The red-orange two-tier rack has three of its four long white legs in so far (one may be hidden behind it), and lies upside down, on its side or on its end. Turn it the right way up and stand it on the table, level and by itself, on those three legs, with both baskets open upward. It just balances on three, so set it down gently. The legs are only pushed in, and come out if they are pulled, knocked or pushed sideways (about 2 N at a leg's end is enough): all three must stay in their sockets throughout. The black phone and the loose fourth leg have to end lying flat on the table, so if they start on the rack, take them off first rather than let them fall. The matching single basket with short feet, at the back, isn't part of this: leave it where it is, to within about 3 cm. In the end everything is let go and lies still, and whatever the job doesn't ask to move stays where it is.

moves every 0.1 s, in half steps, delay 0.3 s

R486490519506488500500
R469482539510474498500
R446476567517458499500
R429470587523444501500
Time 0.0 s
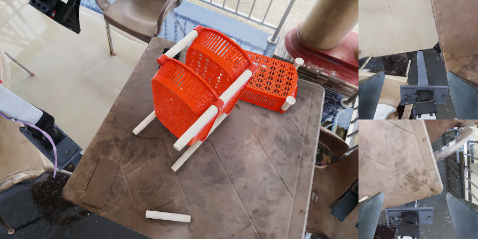C565 R584618253529589536575502434087 L423618382530589534579498438087

R419464599527436502500
R415460606531432501500
R410460610531430501500
R405458606533428502500
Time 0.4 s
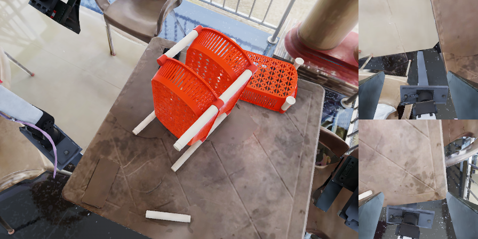C565 R574617263517587547588507454087 L423618382530589534579498438087

R399458603533428502500
R396458601533428502500
R393458598533428502500
R392460597534430503500
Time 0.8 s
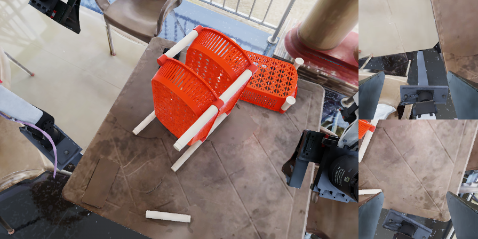C565 R560614280497580560599512489087 L423618382530589534579498438087

R389462594536430502500
R384462590536428502500
R384464584536430502500
R385466580537432503500
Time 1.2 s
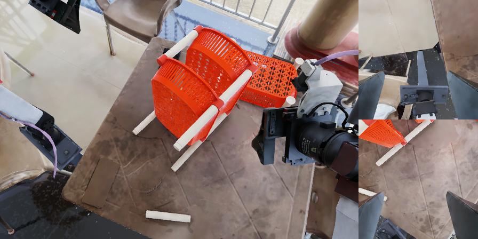C565 R545611297474571565596512525087 L423618382530589534579498438087

R390472571534438503500
R397476564533442505500
R417482547526456504500
R436486534520470504500
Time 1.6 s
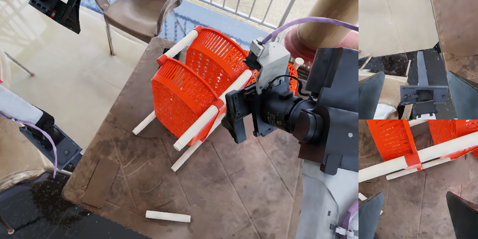C565 R528610311452562562582507557087 L423618382530589534579498438087

R459480517516482503500
R473480506512488505500
R482484503507490504500
R483486501506492502500
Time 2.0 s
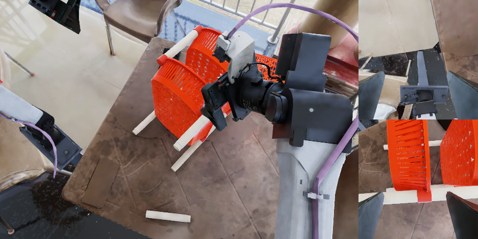C565 R518610318442556559572502569087 L423618382530589534579498438087

R484488500506492502500
R484488500506492502500
R484488500506492502500
R484488500505494504500
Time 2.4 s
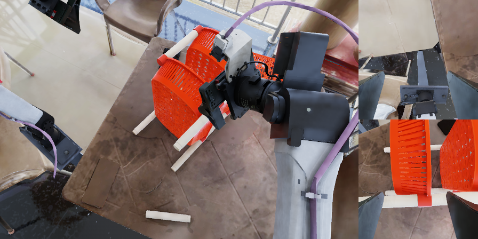C565 R518609318441556559571501570087 L423618382530589534579498438087

R484488500505494504500
R484488500505494504500
R484488500505494504500
R484488500505494504500
R484488500505494504500
R486490498503494503500
R489492498
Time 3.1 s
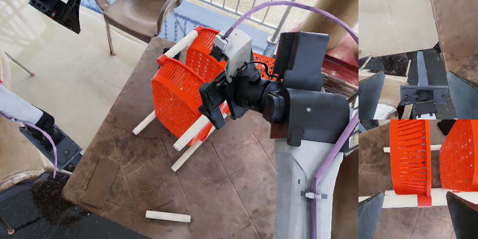C565 R518609318441555559571500570087 L423618382530589534579498438087

R494492500
R497492500
R497492500
R497494500
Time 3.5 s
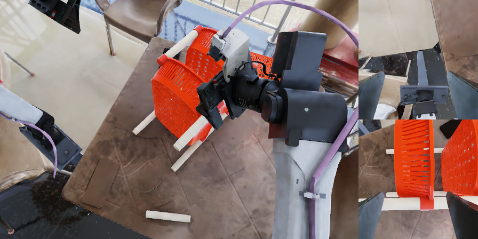C565 R516609318439554558569501572087 L423618382530589534579498438087

R497492500
R499492502
R499492502
R499492502
R499492502
R499492502
R498494499
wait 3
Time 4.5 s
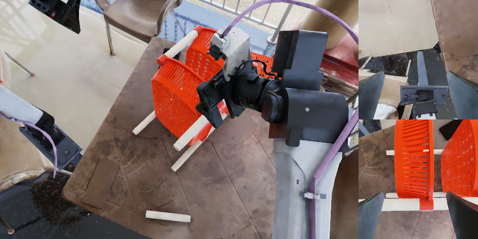C565 R516608318439553559569500572087 L423618382530589534579498438087

R492516509497500497500
R486528519494502495500
R474540533492502493500
R472542544494504489500
R472542547494506489500
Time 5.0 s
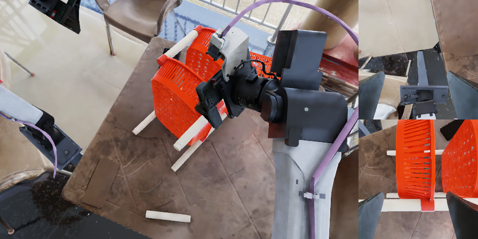C565 R513610319438555556567501574087 L423618382530589534579498438087

R473538546495510488500
R483532541496510489500
R490528533497512492500
R498520527498510493500
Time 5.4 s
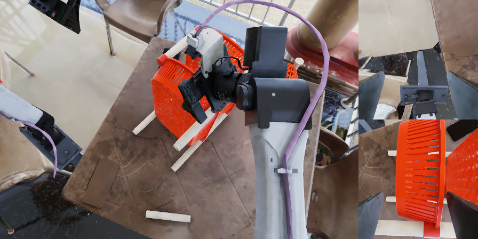C565 R507616324439559553566501575087 L423618382530589534579498438087

R503516521498510496500
R505510515498510496500
R508506512500508497500
R508504509500508497500
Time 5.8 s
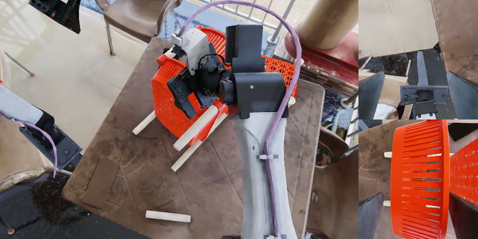C565 R504620328441562552566500575087 L423618382530589534579498438087

R508502509500508497500
R508502509500508497460
R508502509501506498460
R508502509501506498470
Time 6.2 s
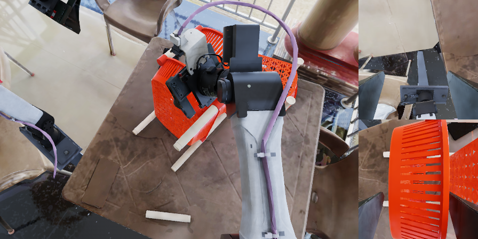C565 R504621328442562552567500574087 L423618382530589534579498438087

R508502509501506498478
R508502509501506498478
R508502509501506498478
R503466508511502499490
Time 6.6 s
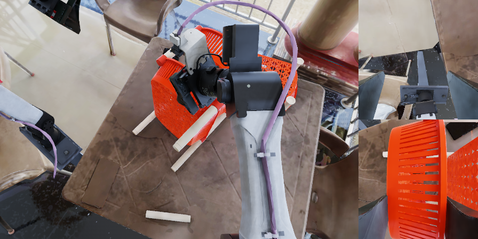C565 R504621328442562553567500574063 L423618382530589534579498438087

R500432506521498500490
R500422500521498500490
R499416492521498500490
R498406453520498499490
R496402422518498500490
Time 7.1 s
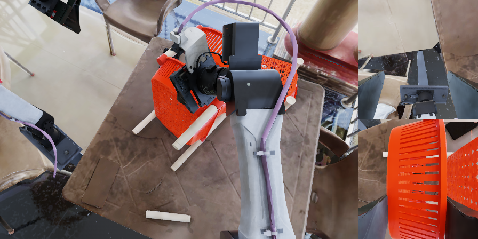C565 R504619329442562553568500574063 L423618382530589534579498438087

R495408411516498500490
R496404414521498500490
R495412429523498501490
R497434452518500500490
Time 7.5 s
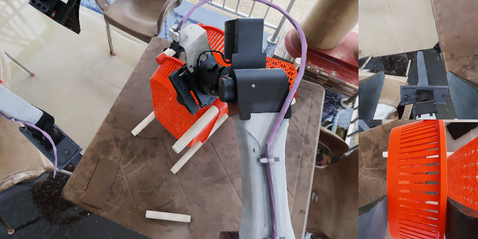C565 R503613321442563552568500574063 L423618382530589534579498438087

R500450473516500500490
R500458482516500500490
R503458481516500500490
R503464484513500501490
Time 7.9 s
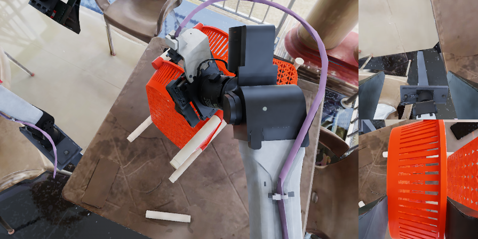C565 R503608316442561554567499574063 L423618382530589534579498438087

R503464487513500501490
R502468489511500499490
R502474491508500499490
R504478493508500499490
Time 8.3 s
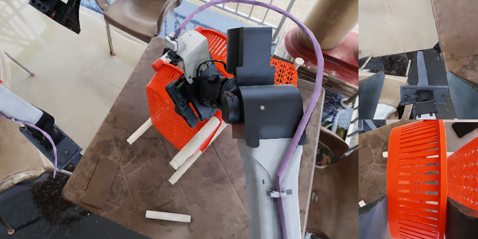C565 R503610316442562553567500574063 L423618382530589534579498438087

R502484494506500500490
R503488497
R503488497
R503488497
R503484497
R503482497506500500490
R503482497506500500490
R503482497506500500490
R503474500511500499490
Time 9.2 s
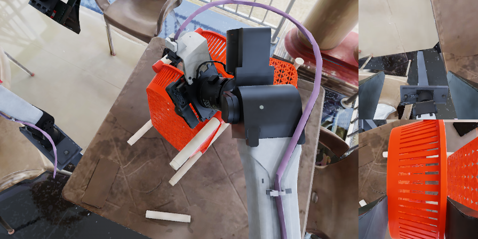C565 R503611316442563552567501574063 L423618382530589534579498438087

R501470498513500501490
R503468497513500501490
R503470497511500499490
R503468497511500499490
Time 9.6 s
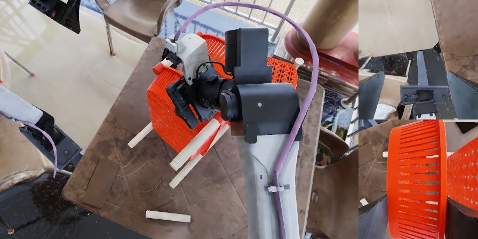C565 R503613316443564551568502574063 L423618382530589534579498438087

R501468498513500501490
R501468498513500501490
R501468498513500501490
R497462492518502495490
R491454486523502488490
R483442483535504478490
R480422474546506471490
R482402471559508466490
R492398469563510462490
R502410473561514458490
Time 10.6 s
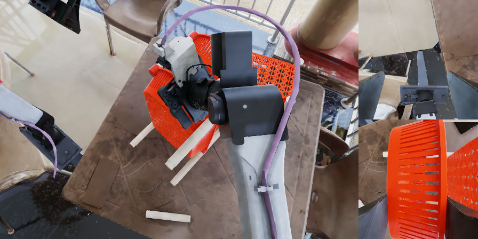C565 R498614316448566555567492574063 L423618382530589534579498438087

R511426478559518453490
R517444483556522451490
R524450484557524449490
R530456487556526448490
